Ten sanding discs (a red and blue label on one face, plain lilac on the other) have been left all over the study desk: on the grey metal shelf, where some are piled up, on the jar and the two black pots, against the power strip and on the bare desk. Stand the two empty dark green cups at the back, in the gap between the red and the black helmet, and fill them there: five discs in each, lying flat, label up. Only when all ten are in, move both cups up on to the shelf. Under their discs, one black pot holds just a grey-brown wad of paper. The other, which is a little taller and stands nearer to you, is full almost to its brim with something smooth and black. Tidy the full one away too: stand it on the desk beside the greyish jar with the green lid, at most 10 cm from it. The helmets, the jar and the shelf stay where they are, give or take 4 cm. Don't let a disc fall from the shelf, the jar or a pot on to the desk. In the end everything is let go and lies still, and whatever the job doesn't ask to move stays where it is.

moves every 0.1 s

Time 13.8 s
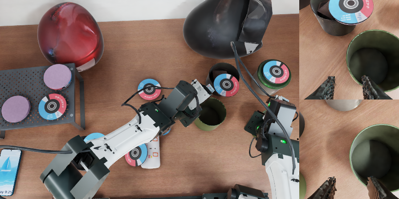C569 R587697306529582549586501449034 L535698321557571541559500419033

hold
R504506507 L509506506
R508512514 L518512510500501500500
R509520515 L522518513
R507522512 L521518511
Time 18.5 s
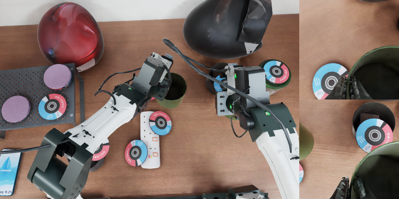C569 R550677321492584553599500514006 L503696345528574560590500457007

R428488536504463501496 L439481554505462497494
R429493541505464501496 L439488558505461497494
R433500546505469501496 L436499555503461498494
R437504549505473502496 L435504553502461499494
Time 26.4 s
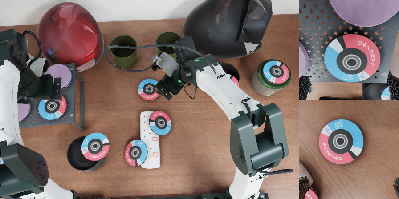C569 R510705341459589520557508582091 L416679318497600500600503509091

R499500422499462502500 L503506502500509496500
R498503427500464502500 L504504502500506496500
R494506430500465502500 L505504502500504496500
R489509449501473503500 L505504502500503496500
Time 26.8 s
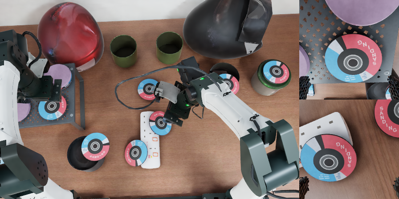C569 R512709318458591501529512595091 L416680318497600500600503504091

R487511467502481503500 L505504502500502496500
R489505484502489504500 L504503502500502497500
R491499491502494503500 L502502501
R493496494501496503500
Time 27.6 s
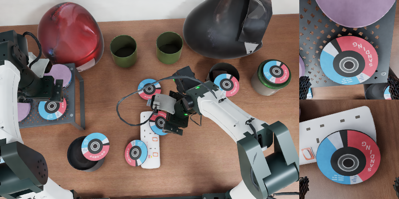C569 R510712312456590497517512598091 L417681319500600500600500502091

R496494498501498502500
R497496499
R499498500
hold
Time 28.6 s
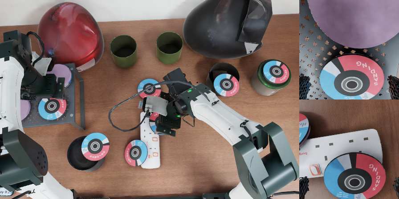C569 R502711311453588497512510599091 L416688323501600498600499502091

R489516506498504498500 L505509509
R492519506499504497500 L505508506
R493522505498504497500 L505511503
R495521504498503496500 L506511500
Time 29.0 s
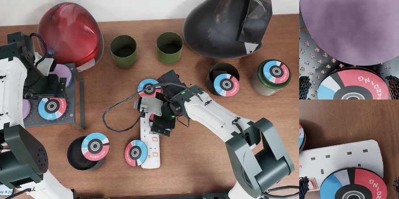C569 R499714312453588498513509599091 L415691325501600500600499502091

R499519503498503496500 L506507501
R503517502498503496500 L505503498
R507516503498503497500 L505501496
R510517501498503496500 L504500494
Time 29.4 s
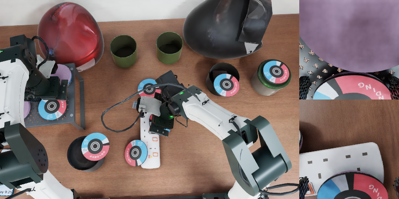C569 R498715312452588498513509599091 L416694324501600499600499502091

R513519500498504496500 L503498493
R514519500497503496500 L503498491
R512516501498503496500 L504498492
R510514503498503497500 L504498493
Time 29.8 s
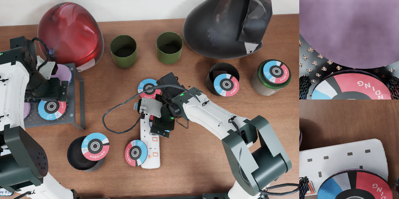C569 R499717311453588498513509599091 L416694324500600500600500502091

R510514502498503497500 L504498495
R510513503498503497500 L504498495
R510513502498503497500 L504498495
R509512502498503497500 L504498495
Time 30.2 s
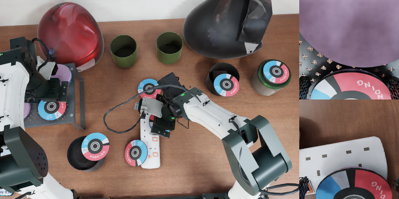C569 R500717311453588498514510599091 L416694323500600500600500502091

R507512501498502497500 L503498496
R505509501499501497500 L502498497
R503505501 L501498499
R502502501 L501498499
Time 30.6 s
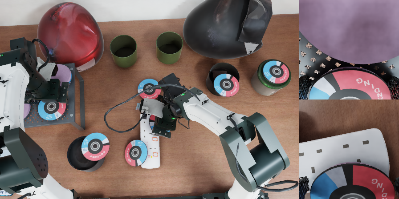C569 R501720312455589498515510598091 L416694323500600500600500502091

L501498500
L501498500
L501498500
L501498500
L500498501
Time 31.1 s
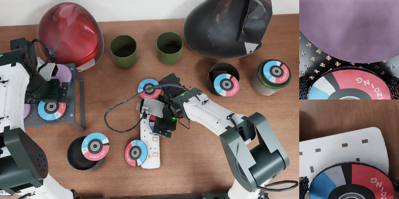C569 R501720312455590498516510598091 L416694322500600500600500503091

L500498501
L500498501
L500498501
L500498501
L500498501
L500498501
L499498501
L499498501
L499498501
L499498501
R500500500500500500481 L499498501501500500481
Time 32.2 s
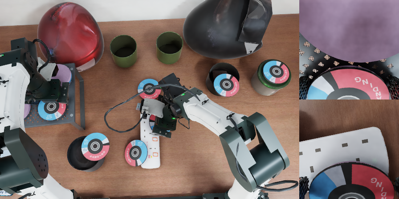C569 R501720312456590498516510598090 L416694322500600500600500502089

R500500500500500500481 L500498501501500500481
R500500500500500500485 L499498501501500500485
R500500500500500500485 L499499501500500500486
R500499500500500500485 L499499501500500500486
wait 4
L500499502
hold
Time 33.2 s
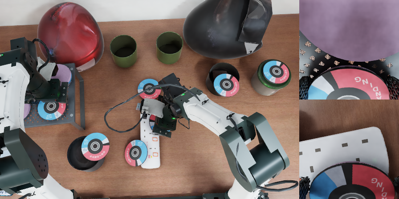C569 R501720312456590498516510598088 L416693323500600500600500502087

hold
hold
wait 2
R503493500 L500493499
R506486500 L500485499
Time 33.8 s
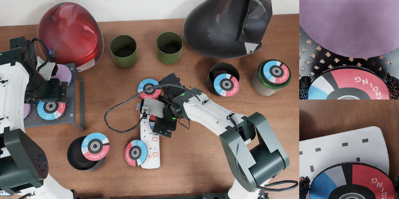C569 R502720311456590496516512598088 L416692322500600499600500502087

R509478504501501501490 L502478500
R508469510503502503490 L504476501502500500490
R506461529508510506490 L516476490505499500490
R504458545510518509490 L528475480507499500490
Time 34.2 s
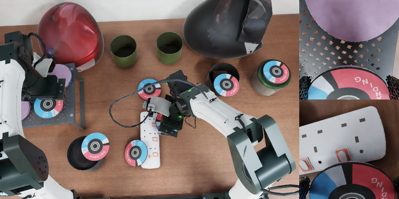C569 R508716313457590497522514597088 L418684321500600501600500502087

R506456563512529511490 L542475474510498500490
R509455574512537511490 L549478475511498499490
R512453579512543511490 L553491499514498498490
R515452580512546510490 L554501521515498498490
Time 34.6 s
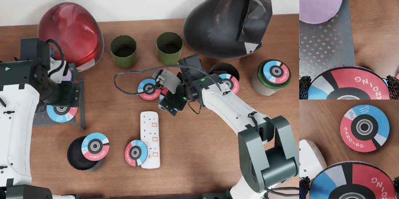C569 R511707335453585525554505584088 L434674318499598520600502499087

R517454579512547509490 L551513540515499497490
R519456580511548508490 L546520548514499498490
R519462577511547507490 L541526555514500498490
R520467574511546505490 L538534557513501500490
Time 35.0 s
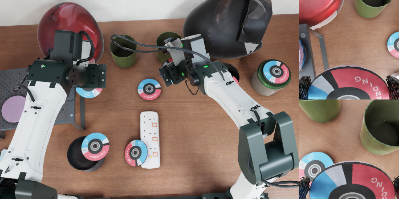C569 R515696359465577554585502553088 L452675339504589546600498495087

R518472560509538503490 L535538556512501500490
R516474548509531502490 L534539556512502501490
R510479530507521502490 L531539554512503501490
R506484517505513501490 L529540552512503501490
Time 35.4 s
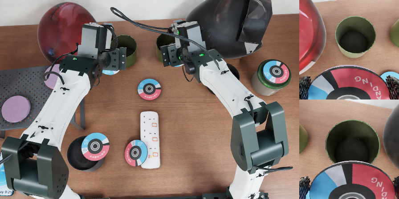C569 R520692371481573565596500528088 L464681361509576564599498490087

R502487510504507501490 L522535540509503501490
R500487509504505501490 L516530529505502502490
R499487509504503501490 L509521515502501502490
R498487508504503501490 L505512508
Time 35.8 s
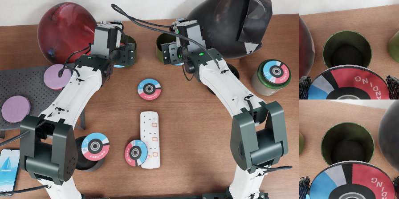C569 R521691372483573567597500524088 L469688370510572569599497488087

R498490506503502501490 L503506505
R498494503 L502505504
R497496502 L502505504
R497498501 L502506504
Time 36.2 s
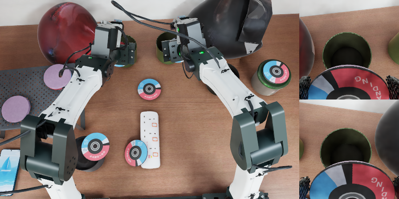C569 R521689374484571568598501522088 L469688370510571570599498488087

R497499500 L502507502
R497500499 L501506501
R497500499 L500503501
R498500500
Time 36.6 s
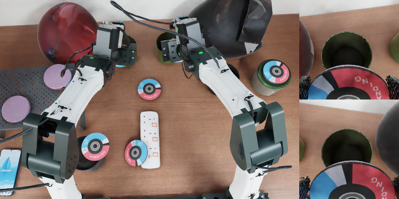C569 R520689374484571568598501522088 L470690371509571570599499487087

hold
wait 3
R497500510502500500490 L499500511501500500490
R494501520504500501490 L498500521503499500490
R491502527505500501490 L499500529504499499490
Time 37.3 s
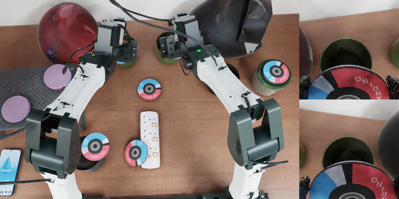C569 R519688378483569571598501522088 L471690375510569571599499487087

R491504528504500500490 L499501531504500499490
R493504530504500500490 L499501533504500499490
R495503531505500500490 L497501533505500499490
R498511524504500500490 L495511524503499499490
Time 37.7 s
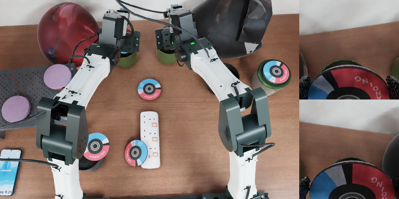C569 R515690389482564575598502522088 L473691386510565575599500487087

R500521516 L493521515
R504528506 L493528505
R506528500 L492527500
R507525495 L491526494
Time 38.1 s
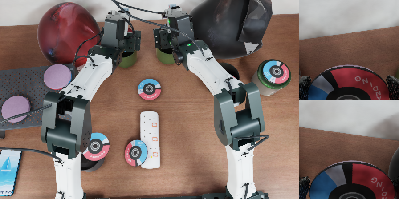C569 R514694393481561577597502522088 L473695390511562578599499487087

R508526492497500498490 L490527492497499500490
R508527491496500497490 L491527491496500501490
R507526491496500497490 L492525491496500501490
R507525490496500497490 L492524490496500501490
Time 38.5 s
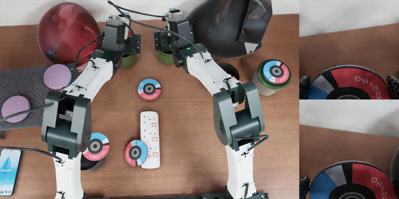C569 R514698392481560577597502522088 L473699389511561578599500486087

R506525490496500497490 L493524490496500500490
R505525490496500497490 L493525490495500500490
R505524490497500498490 L494524490495500500490
R504523490496500498490 L494522490495500500490
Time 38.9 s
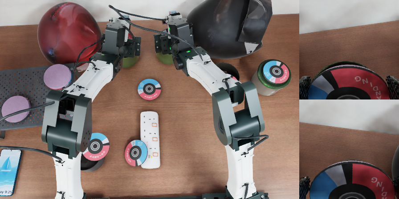C569 R514700391481560578597502522088 L473701388511562578599500486087

R504521490496500497490 L494520491495500500490
R504517491496499497490 L495518492496500500490
R504516491496499497490 L495516493496500500490
R503516492496499498490 L495516492496500500490
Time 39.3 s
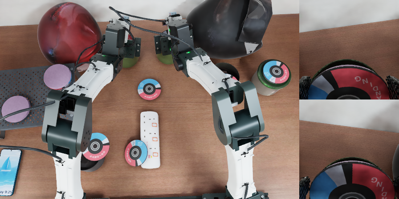C569 R514701391481561577598502522088 L473702388511562578599500486087

R503516492496499498490 L495516492496500500490
R503512494497500498490 L495513494497500500490
R502507496 L496506497
R501504498 L496501500
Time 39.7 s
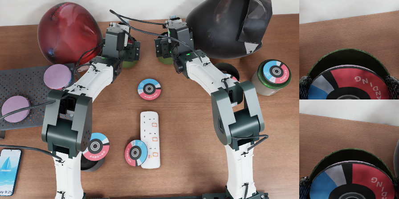C569 R515705389482563576597501522088 L472706386510564576599500487087

R501502498 L498500500
hold
hold
hold
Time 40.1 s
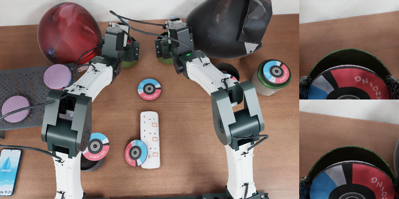C569 R515705389482563575597501522088 L471706386510564576599500487087

hold
hold
R500499500500500500514 L500499500500500500514
L500499500500500500505
hold
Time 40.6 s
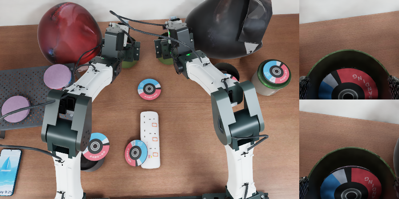C569 R515705389483564575598500522091 L472706386510564576599500487091

hold
hold
hold
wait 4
R500490500 L499490500
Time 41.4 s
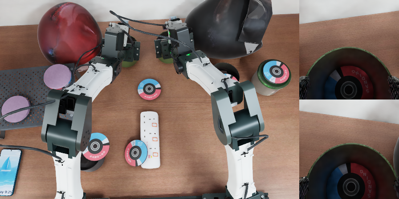C569 R515706388483564575598500522091 L472706386510564576599500487091

R500480500 L499480499
R500468498 L499470496
R501459494503500501500 L499461493
R502456489504502502500 L503460488503502499500
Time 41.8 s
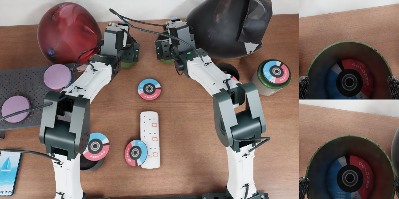C569 R516705386484568572598500522091 L471706383510569572599500486091

R503456483504505502500 L507460484504504498500
R510466462499512501500 L517471463500511499500
R516476445494519500500 L527484445496517499500
R532479439491525501500 L534491430493523500500
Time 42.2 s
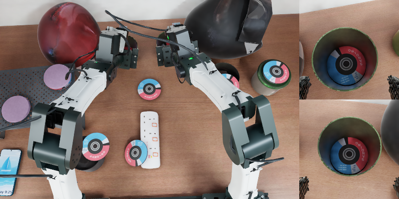C569 R519698371492574567599498513091 L472700371515571569598500479091

R546475443492528502500 L541492424493528500500
R565474457494528504500 L539492420493532500500
R575476469495526504500 L533494418493534501500
R585481482494522504500 L523497417492536502500
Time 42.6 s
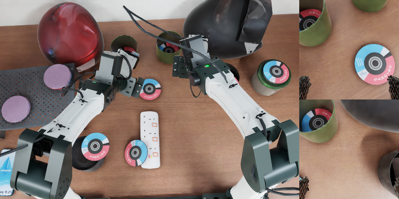C569 R534693355506581558600498493091 L479701347529579554590498456091

R587485489493518504500 L518499416493538503500
R583488493492513505500 L513499416494540503500
R578486496492509506500 L510500416495541504500
R575480504493507507500 L507501417496542505500
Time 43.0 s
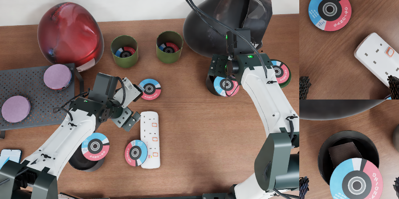C569 R568691349516590541595497470091 L479704315539589526566493425091

R575482509492505507500 L505502418497543505500
R575491511489503508500 L505506423498541505500
R576498511488502508500 L505509429499539505500
R572500513490502508500 L508512450500530503500
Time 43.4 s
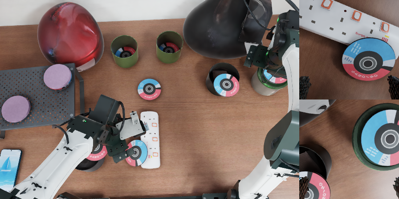C569 R595688350513596523592497461091 L478708290537593504534491406091

R567501514491501507500 L511515468501521501500
R547507512495500505500 L509510484501512499500
R530513511499499504500 L507504491501506499500
R513509506501499503500 L505500496501504499500
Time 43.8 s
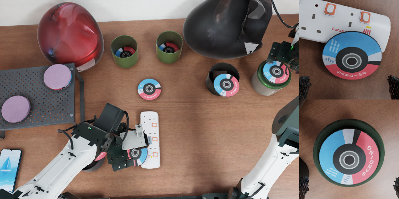C569 R610692352509599514591497459091 L480711285536593500522491403091

R506503505502499502500 L505500496501503499500
R504499505502499502500 L505500497501503499500
R504499505 L505500496
R504499504 L503499497
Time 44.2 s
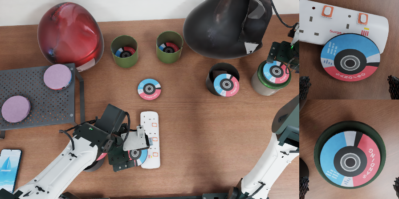C569 R610692353508599515592498461091 L480711284536593500521492402091

R504501503 L502499498
R504501502 L502498500
R504500501 L502499500
L501499500
